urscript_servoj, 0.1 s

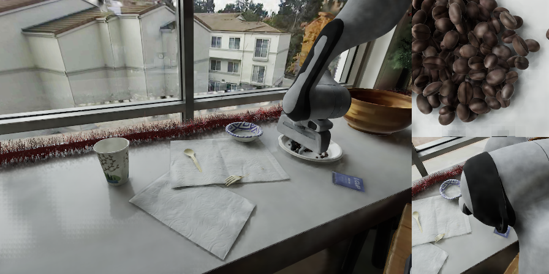R joints -35 34 -1 -132 1 166 118, 410 -296 12, 0 0 -100, -95 32 0, 16. Camera 169 423 405, 62 -63 -46, -70 -71 2
servoj([-0.6080, 0.5985, -0.0140, -2.2993, 0.0138, 2.9007, 2.0517])
rq_move(203)

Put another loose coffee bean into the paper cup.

servoj([-0.6094, 0.5869, -0.0129, -2.3005, 0.0149, 2.8814, 2.0500])
rq_move(249)
